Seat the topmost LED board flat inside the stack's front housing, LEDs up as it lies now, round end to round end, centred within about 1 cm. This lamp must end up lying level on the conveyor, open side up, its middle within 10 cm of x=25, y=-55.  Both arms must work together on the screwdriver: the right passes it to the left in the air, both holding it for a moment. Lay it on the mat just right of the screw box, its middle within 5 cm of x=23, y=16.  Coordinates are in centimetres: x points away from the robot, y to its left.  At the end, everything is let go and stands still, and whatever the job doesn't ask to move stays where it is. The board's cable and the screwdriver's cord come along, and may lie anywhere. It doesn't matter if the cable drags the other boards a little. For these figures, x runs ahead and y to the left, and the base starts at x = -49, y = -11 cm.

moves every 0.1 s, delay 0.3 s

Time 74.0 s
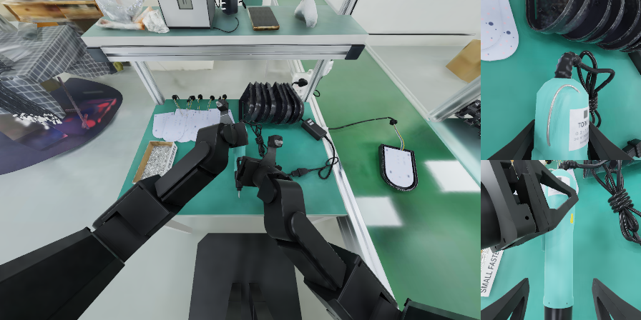C560 R507599304465557574590543509057e571606225 L500605333537572558591459492043e426592262

R532481506505500491500 L464513506497498507490
R534481507506501490500 L460513508497497508490
R537482506504502489500 L460513508496497508490
R535482507504502490500 L460511509496497508490
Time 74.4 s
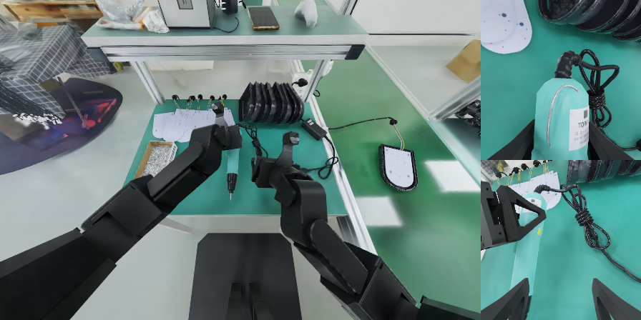C560 R517595303472559576594532510057e580604227 L492609332533577554593465493043e420591262

R521485507504501495500 L457511510496496508490
R508491504503501499500 L455510512497496508490
R504495503 L460507513498496507490
R503495503 L458508513497496508490
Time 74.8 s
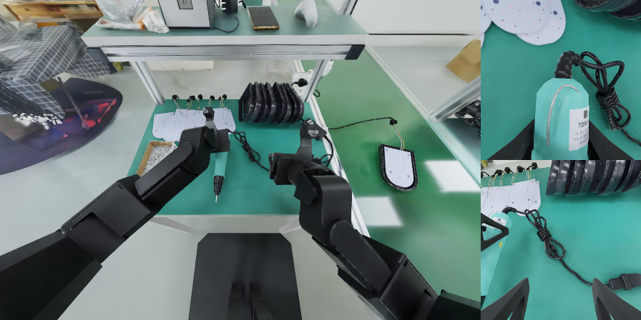C560 R528591304480560577598520510057e587602230 L481615331526583549596473495043e414588260

R503496503 L459508512497497508490
R503496503 L460506513498496507490
R503496503 L465509512499496505490
R502497502 L473510512500497504490
